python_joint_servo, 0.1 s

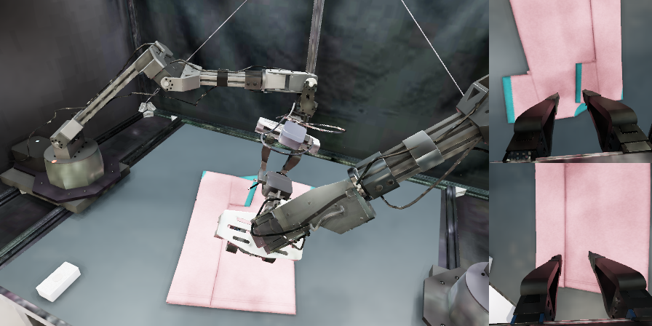R joints 23 13 27 -51 42 132, -70 -35 77, 32 49 -81, 37 -85 -37, 37. L joints 25 49 -47 -13 108 97, 170 -6 96, -36 18 -91, -25 93 28, 33. Camera -472 -222 588, 74 34 -57, 43 -90 2
right.servo_j([0.409, 0.227, 0.469, -0.882, 0.733, 2.306])
right.gripper.move(0.037)
left.servo_j([0.430, 0.858, -0.828, -0.228, 1.884, 1.685])
left.gripper.move(0.033)

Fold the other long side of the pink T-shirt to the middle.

right.servo_j([0.443, 0.224, 0.477, -0.871, 0.817, 2.290])
left.servo_j([0.451, 0.875, -0.821, -0.253, 1.795, 1.724])
